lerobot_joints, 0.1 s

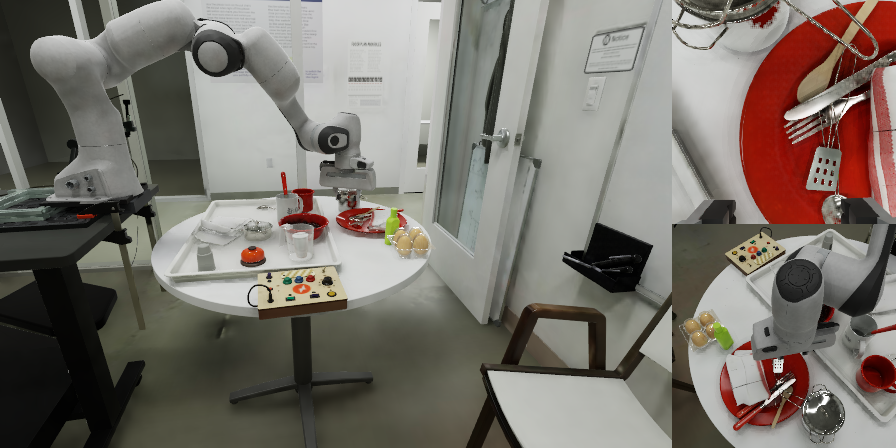R joints -7 68 19 -76 -28 139 8, 700 103 105, 0 0 -100, 87 -50 0, 52. Camera 441 -1025 441, 18 92 -35, 98 -19 0
{"j1.pos": -6.8, "j2.pos": 68.5, "j3.pos": 19.1, "j4.pos": -75.7, "j5.pos": -28.0, "j6.pos": 139.3, "j7.pos": 7.5, "grip.pos": 67}

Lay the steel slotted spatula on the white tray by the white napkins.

{"j1.pos": -7.1, "j2.pos": 71.0, "j3.pos": 18.4, "j4.pos": -71.9, "j5.pos": -26.9, "j6.pos": 138.5, "j7.pos": 8.4, "grip.pos": 67}
